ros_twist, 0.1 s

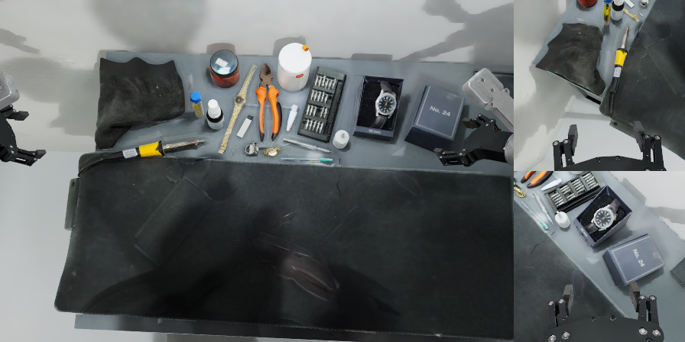R 488 -343 185, 38 42 -83, 75 -67 0, 69. L 460 393 202, 29 -50 -82, -87 -50 0, 70. Camera 142 -10 1208, 26 1 -97, 4 -100 0

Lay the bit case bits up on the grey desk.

right_twist: {linear: {x: -0.050, y: -0.096, z: 0.033}, angular: {x: 0.01, y: -0.06, z: 0.37}}
right_gripper: {position: 0.071}
left_twist: {linear: {x: 0.000, y: 0.000, z: 0.000}, angular: {x: 0.00, y: 0.00, z: 0.00}}
left_gripper: {position: 0.071}
